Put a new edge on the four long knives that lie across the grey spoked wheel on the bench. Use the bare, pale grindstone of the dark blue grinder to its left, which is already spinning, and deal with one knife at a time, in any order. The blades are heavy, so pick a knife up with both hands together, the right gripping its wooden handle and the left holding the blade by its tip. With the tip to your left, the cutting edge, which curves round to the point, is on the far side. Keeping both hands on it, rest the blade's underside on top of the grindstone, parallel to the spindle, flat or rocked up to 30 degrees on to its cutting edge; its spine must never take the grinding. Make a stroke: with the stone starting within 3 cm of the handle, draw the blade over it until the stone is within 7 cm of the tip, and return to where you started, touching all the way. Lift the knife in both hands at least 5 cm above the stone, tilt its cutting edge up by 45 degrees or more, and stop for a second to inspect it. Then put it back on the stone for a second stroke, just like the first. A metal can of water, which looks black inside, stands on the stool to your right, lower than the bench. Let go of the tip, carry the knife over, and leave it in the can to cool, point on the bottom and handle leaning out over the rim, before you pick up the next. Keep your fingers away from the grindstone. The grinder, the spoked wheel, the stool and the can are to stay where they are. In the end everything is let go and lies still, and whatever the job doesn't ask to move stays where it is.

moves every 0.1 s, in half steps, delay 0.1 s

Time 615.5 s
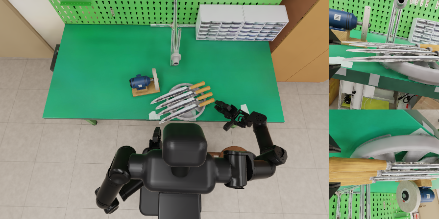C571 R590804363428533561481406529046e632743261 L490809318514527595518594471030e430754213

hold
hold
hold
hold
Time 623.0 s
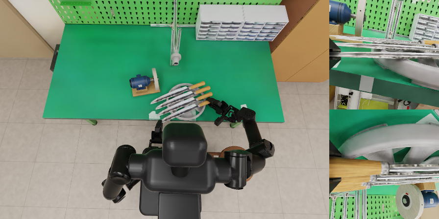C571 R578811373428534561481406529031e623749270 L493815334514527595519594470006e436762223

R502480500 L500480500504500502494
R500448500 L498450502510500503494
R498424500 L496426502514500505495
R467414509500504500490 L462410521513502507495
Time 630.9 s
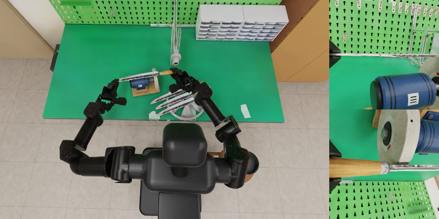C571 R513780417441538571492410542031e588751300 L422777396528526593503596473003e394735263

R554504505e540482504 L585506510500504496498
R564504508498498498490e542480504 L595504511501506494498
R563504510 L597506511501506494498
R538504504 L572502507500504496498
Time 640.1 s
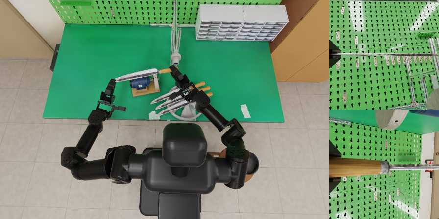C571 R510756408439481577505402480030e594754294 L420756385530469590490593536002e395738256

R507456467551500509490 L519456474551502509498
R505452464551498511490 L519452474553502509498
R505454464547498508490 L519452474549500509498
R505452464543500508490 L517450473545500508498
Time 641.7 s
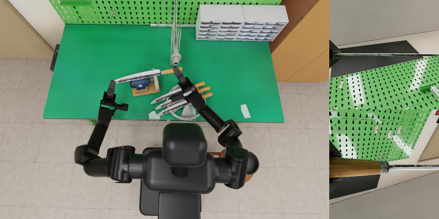C571 R515740397445437555514428432030e590755294 L425741375537430561482560578002e404749260

R492500495 L506496499
R494500495 L506496499
R494500495 L506498499
R494500495 L506496499
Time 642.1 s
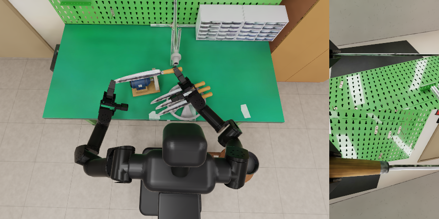C571 R515740397445437555514428432030e590755294 L425741375537430561482560578002e404749260

R494500495 L506496499
R494500495 L506498499
R494500495 L506498499
R494500495 L506496499
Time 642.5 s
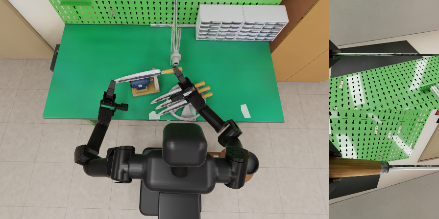C571 R515740397445437555514428432030e590755294 L425741375537430561482560578002e404748260

R492510501492498497490 L506504505494502497498
R489520505484498497490 L503512508486502497498
R487536511471498493490 L501526514472502495498
R484546517461498492490 L498534518463502492498
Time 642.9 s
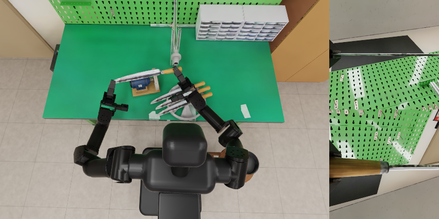C571 R514743400443446562512420441030e592755293 L424745378534437570484569571002e402747259

R484550517453498492490 L498538518455502492498
R486550517449496491490 L500536518451502489498
R489546515449496489490 L502534516449504489498
R488544517449498489490 L502536518449504489498
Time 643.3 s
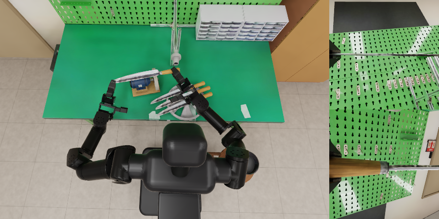C571 R512755405440477577506403475030e595755292 L421755383529464589490591540002e396740254

R488544519449498491490 L502534520449504491498
R490542521449498491490 L502532522449502491498
R490538521451498491490 L502528522451502491498
R490534523451498491490 L502528524451502489498
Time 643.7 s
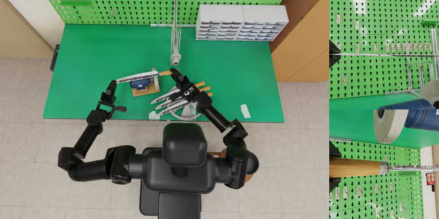C571 R510767409439513578498401515030e596753294 L420764388528499596497600502002e391732254

R489534527457498492490 L501528528457502490498
R491530531462500494490 L503524532467502493498
R492522525476500498490 L503518530478502496498
R494512522488500499490 L504508526488502497498
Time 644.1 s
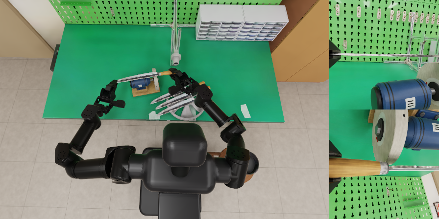C571 R509776414440537571493409541030e592749300 L419772393529524593502597474002e390729258

R495504512 L505502514
R495496506 L505496507
R496494500 L506494503
R496496500 L506494501
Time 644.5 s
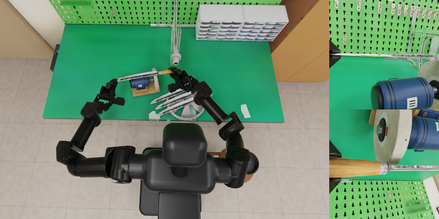C571 R509776416441539571492410543030e590748302 L419773395529526592503596472002e391730261

R494496499 L506494501
R494496499 L506494501
R494496497 L504496500
R494498497 L504496500
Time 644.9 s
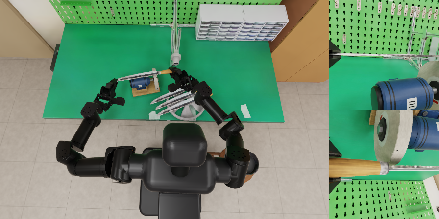C571 R509776416441539571492410543030e590748302 L419773395529526592503596472002e391730261

R494498497 L504496500
R494496497 L504496500
R494496497 L504496500
R494498497 L504496500
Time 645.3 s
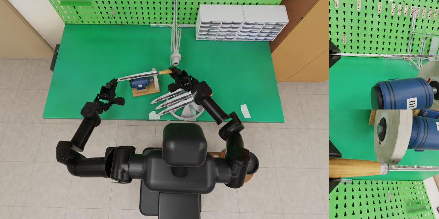C571 R509776416441539571492410543030e590748302 L419773395529526592503596472002e391730261

R494506497 L504506500
R494516497 L500514500
R494520495 L500518500
R496516498 L500516500
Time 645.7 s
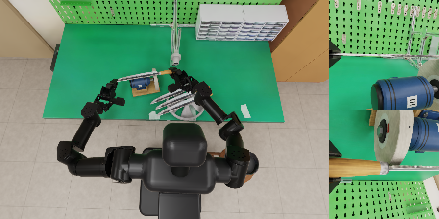C571 R509779416441539571492410543030e590748302 L419775395529526592503596472002e391731261

R496512498 L502512500
R496510498 L500510500
R504508498 L508508501
R512508499 L516508501
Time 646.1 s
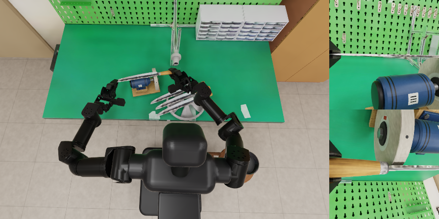C571 R509780416440538571493410542030e590748302 L419776395529525592503596473002e392733261

R530508503e524488504 L532508503
R545508508e530486503 L546508504500502498498
R563508512 L564510508
R573508513498500496490 L571510511500502496498
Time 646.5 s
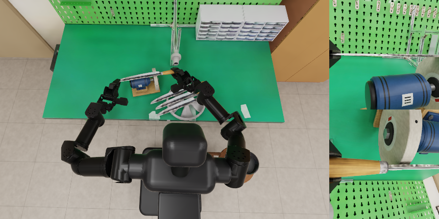C571 R515779417439537570493410542030e594746302 L425777397528525593503596473002e395737263

R583508516 L581506512
R583508516 L579506511
R559510512 L556504507
R559508512498502496490 L555504509500502496498
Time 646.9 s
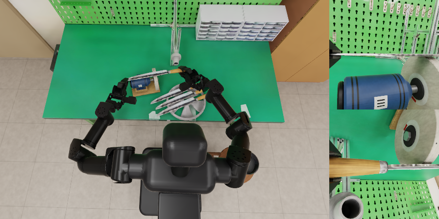C571 R529779420440538570492410542030e600743302 L438778399530524592505596474002e400743265

R569506513 L565506512
R561506512 L556506507
R561506512498504496490 L556506507
R567502512 L561508512498500498498
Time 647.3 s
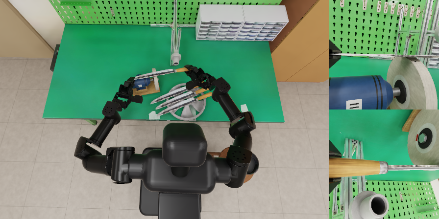C571 R538779421440539570491410542030e603741302 L447778401529523593505596474002e404747268

R559504512 L556506505
R559502514500502496490 L558506505
R565500514 L561508512
R557500511 L554508507498502496498
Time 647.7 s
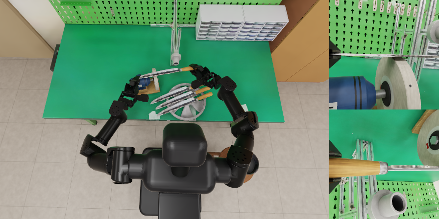C571 R549779424441540570489410542030e605738303 L459778404530523593506596474002e410752271

R555500511 L554506507
R561496512500500498490 L559506512
R569496515 L567506510
R555496513 L554506507500502496498
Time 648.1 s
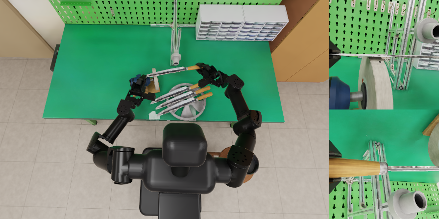C571 R560779426441540570488410542030e606735305 L470779406531523592508596474002e416755274

R537496510500502498490 L536506505
R525496508 L524506502
R514498505 L512506501
R506498503 L506506501
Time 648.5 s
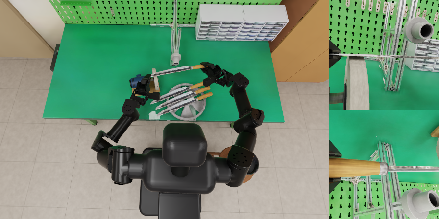C571 R565778427442541570488410542030e606732307 L475779407532522592509596475002e419757276

R494498499 L494506497
R486500497 L486506495
R471502493 L469506491
R461504490 L457506490498498502498
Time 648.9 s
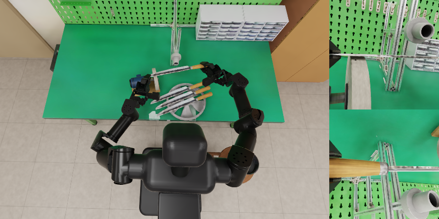C571 R563778427443541571487410542030e606734306 L473779406532521592509596475002e417756275

R445506485 L439506486
R435506482498500504490 L429506483
R455506488 L451506489
R453506488 L453506490498500504498
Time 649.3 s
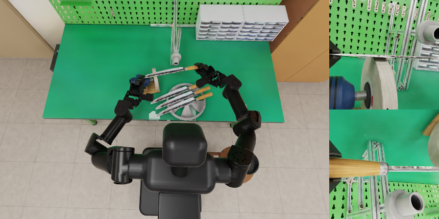C571 R552779425442541570488410542031e606737304 L462778404531522593508596474002e411753272

R443506487 L441504486
R443504485 L443506489
R443504485500498504490 L443506489498498504498
R437506484 L437504486
